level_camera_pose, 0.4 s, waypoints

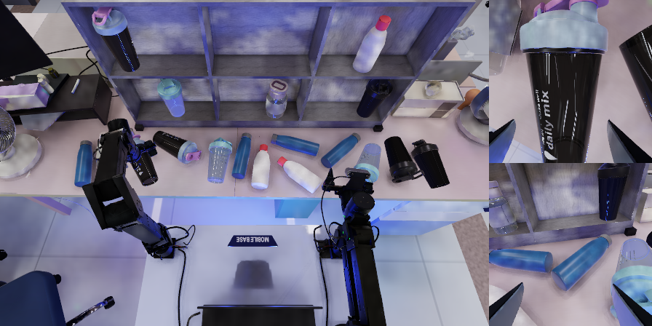R 350 828 402, 8 22 97, 99 8 -10, 87. L -410 862 471, -16 95 26, 86 1 51, 87. Camera 952, 0 88 47, 100 1 0
R587707350508522597599508490087 L398715368484595526586501551087

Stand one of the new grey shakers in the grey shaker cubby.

L396722370484595526587501550087
